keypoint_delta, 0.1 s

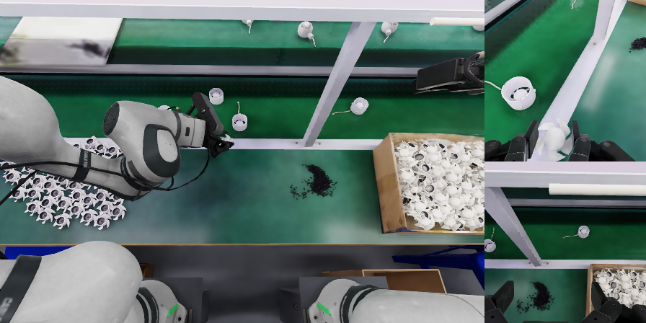R 330 304 278, 0 86 52, 100 1 -2, 89. L -35 657 385, 61 73 30, 44 1 -90, 43. Camera 720, 2 90 43, 100 -2 0

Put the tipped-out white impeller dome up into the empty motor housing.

R500500500495500500504500500 L511500534477499552507500477
